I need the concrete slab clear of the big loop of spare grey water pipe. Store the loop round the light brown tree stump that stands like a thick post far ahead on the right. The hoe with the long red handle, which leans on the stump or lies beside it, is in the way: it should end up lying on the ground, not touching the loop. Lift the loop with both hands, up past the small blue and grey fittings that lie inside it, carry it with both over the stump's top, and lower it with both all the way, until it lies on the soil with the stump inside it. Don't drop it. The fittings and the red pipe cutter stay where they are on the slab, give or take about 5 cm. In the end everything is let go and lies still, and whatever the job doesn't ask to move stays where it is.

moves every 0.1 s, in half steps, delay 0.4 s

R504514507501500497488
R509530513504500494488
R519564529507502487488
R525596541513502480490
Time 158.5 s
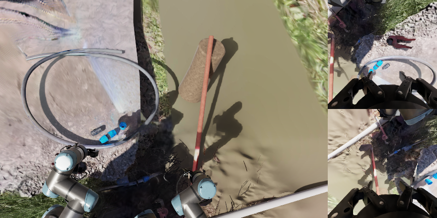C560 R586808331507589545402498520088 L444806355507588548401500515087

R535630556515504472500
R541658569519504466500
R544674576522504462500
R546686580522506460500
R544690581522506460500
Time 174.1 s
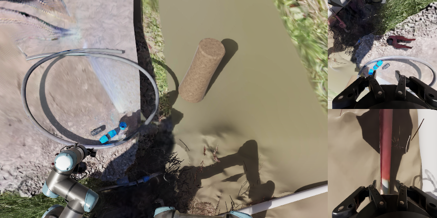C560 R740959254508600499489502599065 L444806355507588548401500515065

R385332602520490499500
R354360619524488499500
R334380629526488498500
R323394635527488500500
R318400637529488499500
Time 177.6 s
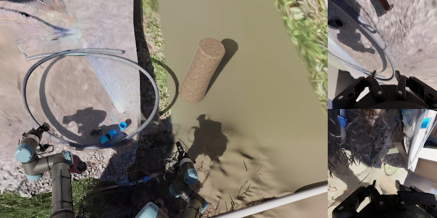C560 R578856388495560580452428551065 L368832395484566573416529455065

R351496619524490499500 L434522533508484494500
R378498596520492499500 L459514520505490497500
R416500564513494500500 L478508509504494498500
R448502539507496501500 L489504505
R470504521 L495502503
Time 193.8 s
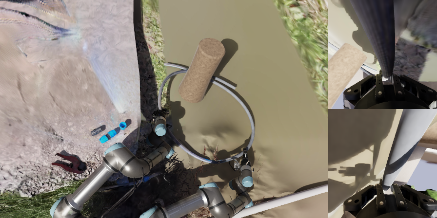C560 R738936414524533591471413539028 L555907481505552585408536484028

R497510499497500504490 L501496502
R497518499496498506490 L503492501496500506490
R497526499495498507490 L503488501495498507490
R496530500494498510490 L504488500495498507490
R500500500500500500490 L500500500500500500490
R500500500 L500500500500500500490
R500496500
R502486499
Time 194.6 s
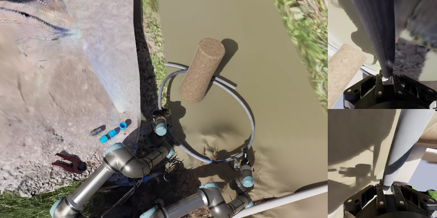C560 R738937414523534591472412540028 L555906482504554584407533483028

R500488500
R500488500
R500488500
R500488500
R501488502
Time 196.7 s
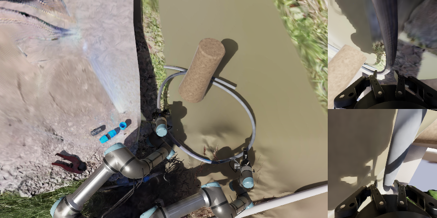C560 R736934411523535591473412540058 L555904477504554584407533483060

R486374436 L515382445
R490394449 L514402457
R492412462 L511422468
R496438473 L507448479
R498458483 L505466487
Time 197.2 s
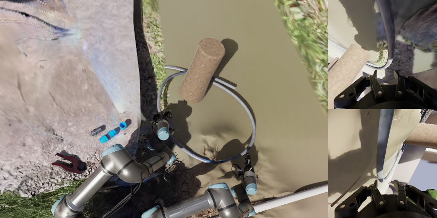C560 R733918397523535591473412540058 L557888465504554584407533483060

R500474491 L501480493
R500482496 L500490496
R501488497 L499494498
R502494499 L500496500
R502496499
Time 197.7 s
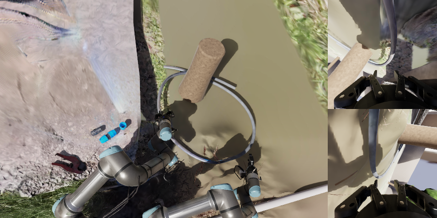C560 R732908392523535591473412540058 L558879461504554584407533483060

hold
hold
hold
hold
hold
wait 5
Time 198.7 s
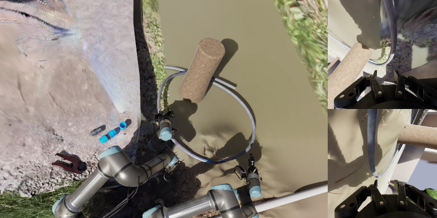C560 R732907391523535591473412540058 L558878461503554584407533483060

hold
hold
hold
hold
hold
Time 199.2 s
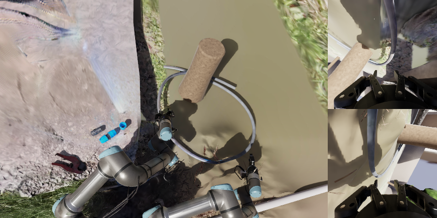C560 R732907392523534591473413540058 L558878461504554584407533483060

hold
hold
hold
hold
hold
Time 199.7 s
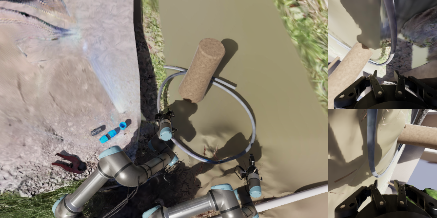C560 R732907392523534591473413540058 L558878461504554584407533483060

hold
hold
hold
hold
hold
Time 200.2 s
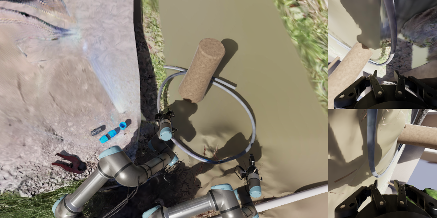C560 R732907392523534591473413540058 L558878461504554584407533483060

done
